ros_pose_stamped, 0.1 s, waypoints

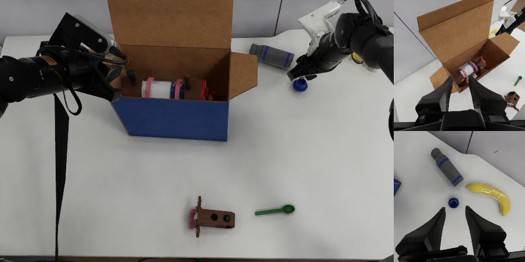R 471 -236 97, 27 13 -95, 50 -86 2, 42. L 364 175 284, 58 -39 -72, -59 -81 -3, 35. Camera -11 -21 851, 40 5 -92, 1 -100 -5
right_pose: {position: {x: 0.4712, y: -0.2361, z: 0.0966}, orientation: {x: -0.954, y: -0.258, z: -0.152, w: 0.029}}
right_gripper: {position: 0.0422}
left_pose: {position: {x: 0.3640, y: 0.1750, z: 0.2843}, orientation: {x: 0.879, y: -0.291, z: 0.362, w: 0.104}}
left_gripper: {position: 0.0353}

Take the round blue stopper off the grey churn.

right_pose: {position: {x: 0.4609, y: -0.2390, z: 0.0743}, orientation: {x: -0.960, y: -0.249, z: -0.124, w: 0.036}}
right_gripper: {position: 0.0432}
left_pose: {position: {x: 0.3623, y: 0.1746, z: 0.2797}, orientation: {x: 0.879, y: -0.300, z: 0.356, w: 0.105}}
left_gripper: {position: 0.0360}
